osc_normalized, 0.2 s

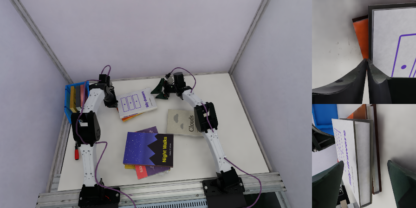R 580 -8 42, 32 88 -36, 9 -40 -91, 68. L 509 245 44, 33 -9 -94, 18 -97 16, 0. Camera -101 14 976, 54 -2 -84, -7 -100 -2

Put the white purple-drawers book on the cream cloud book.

[0.000, 0.000, 0.000, 0.000, 0.000, 0.000, -0.54, 0.022, -0.105, 0.001, -0.015, -0.007, -0.006, 1.00]
